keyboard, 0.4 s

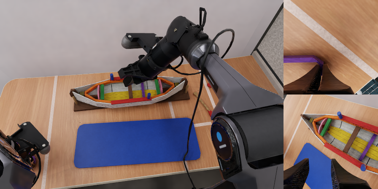R -28 457 359, -56 83 10, 73 43 53, 34. L -348 633 164, 0 100 0, 75 0 -66, 3. Camera 646, 0 83 56, 100 0 0

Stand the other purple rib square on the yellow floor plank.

L> d15 r24 w13 i2 q9 l3 x3
